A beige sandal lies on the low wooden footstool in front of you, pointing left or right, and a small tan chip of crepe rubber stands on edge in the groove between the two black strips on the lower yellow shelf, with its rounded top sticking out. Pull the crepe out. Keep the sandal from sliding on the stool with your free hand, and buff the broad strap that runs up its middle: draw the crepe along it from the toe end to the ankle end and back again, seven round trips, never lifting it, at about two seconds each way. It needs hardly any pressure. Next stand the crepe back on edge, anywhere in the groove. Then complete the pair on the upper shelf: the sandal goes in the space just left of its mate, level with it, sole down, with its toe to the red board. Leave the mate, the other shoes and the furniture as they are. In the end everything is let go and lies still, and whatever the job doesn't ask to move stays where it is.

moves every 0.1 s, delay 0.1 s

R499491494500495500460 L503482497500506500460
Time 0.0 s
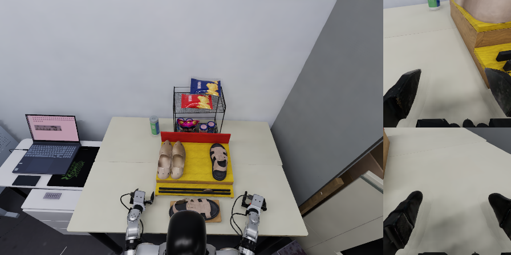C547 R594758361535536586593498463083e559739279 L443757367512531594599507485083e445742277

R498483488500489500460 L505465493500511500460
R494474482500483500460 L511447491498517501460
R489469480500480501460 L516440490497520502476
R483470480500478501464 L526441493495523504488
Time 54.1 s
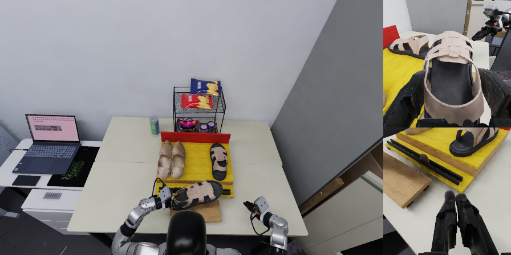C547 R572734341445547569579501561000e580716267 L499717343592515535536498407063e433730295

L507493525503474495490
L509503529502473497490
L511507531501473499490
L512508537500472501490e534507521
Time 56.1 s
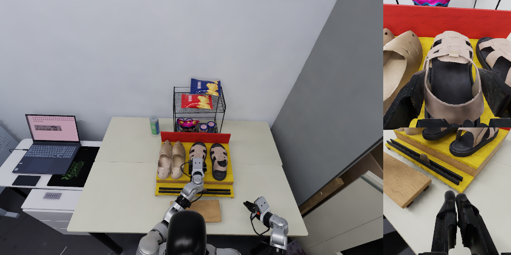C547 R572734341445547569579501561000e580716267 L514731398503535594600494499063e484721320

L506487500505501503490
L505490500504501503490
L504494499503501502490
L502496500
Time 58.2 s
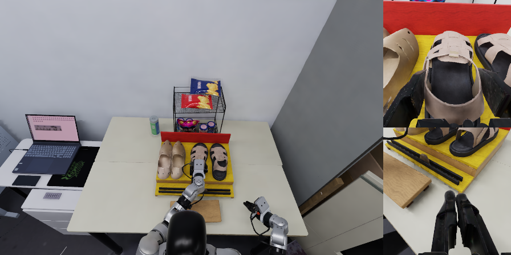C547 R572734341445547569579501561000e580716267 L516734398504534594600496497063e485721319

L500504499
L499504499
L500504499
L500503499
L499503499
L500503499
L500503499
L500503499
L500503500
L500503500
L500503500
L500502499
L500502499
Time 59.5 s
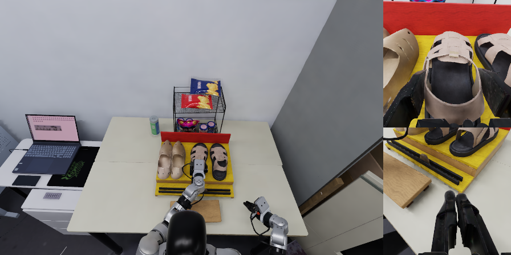C547 R572734341445547569579501561000e580716267 L516735398504534594600496497063e485721319

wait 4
L500501500499500500519
L500501500499500500519
L499501500500500500515
L497499501
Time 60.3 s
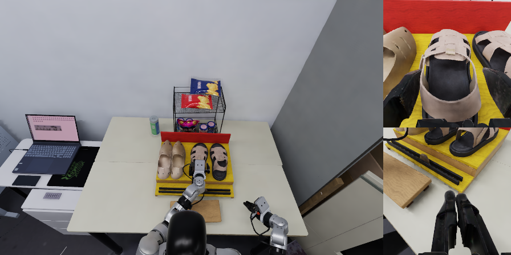C547 R572734341445547569579501561000e580716267 L517735398505535594600496495079e485722319

L497498502
L497499501
L498499501
L498484492497499497500
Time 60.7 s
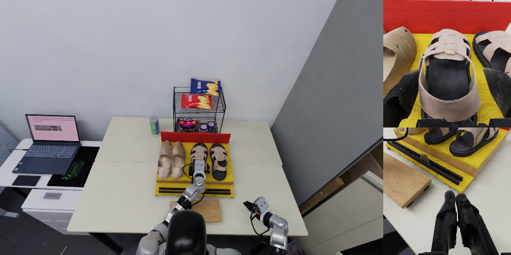C547 R572734341445547569579501561000e580716267 L517735398505535594600496496080e485722319

L499470483493500494500
L492456476494507493500
L484450473497513494500
L472453475502518498500
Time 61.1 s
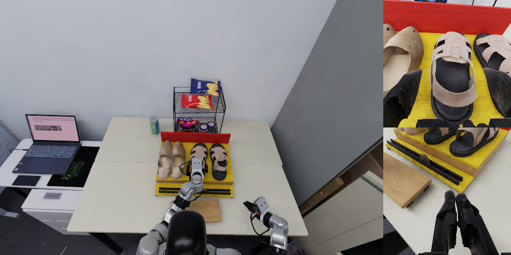C547 R572734341445547569579501561000e580716267 L512726393507541591600492496081e481722320

L468462478505522501500
L469474484507521503500
L477480487507521502500
L491488491504514500500
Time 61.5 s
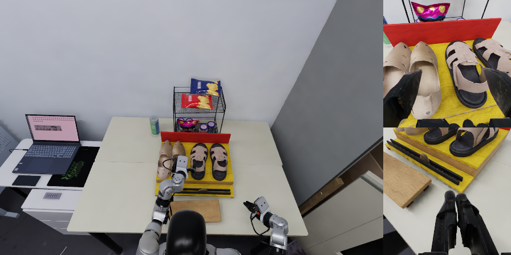C547 R572734341445547569579501561000e580716267 L499715388522538590598495479081e470723322

L501493495502508499500
L508497497500504498500
L503497499
L503497499
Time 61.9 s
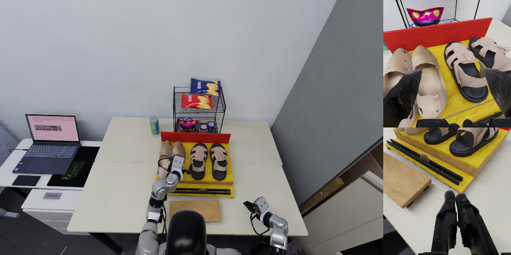C547 R572734341445547569579501561000e580716267 L496713386531536588595497468081e463722323

L503497499
L503496500
L502497500
L501498500
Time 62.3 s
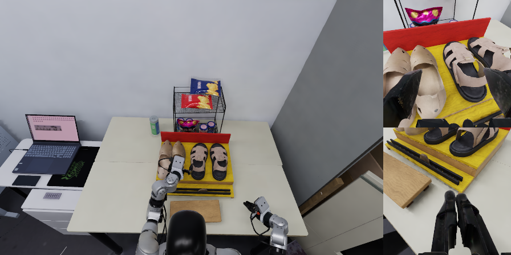C547 R572734341445547569579501561000e580716267 L497713386532536588594497467081e464722323

hold
hold
hold
hold
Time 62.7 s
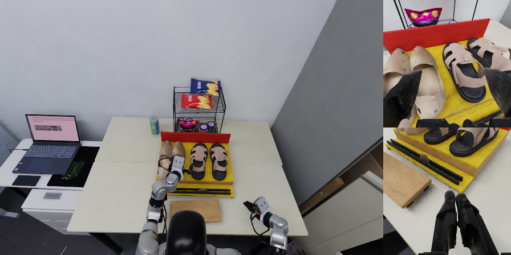C547 R572734341445547569579501561000e580716267 L497713386532536588594496467081e464722323

hold
hold
hold
hold
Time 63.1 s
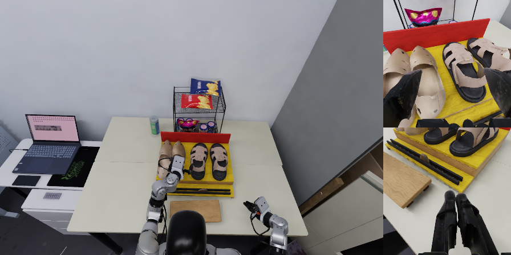C547 R572734341445547569579501561000e580716267 L497713386532536588594496467081e464722323

hold
hold
hold
hold
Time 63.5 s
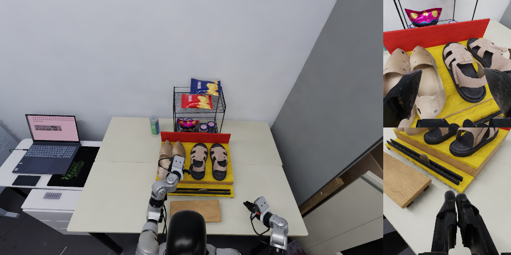C547 R572734341445547569579501561000e580716267 L497713386532536588594496467081e464722323

done
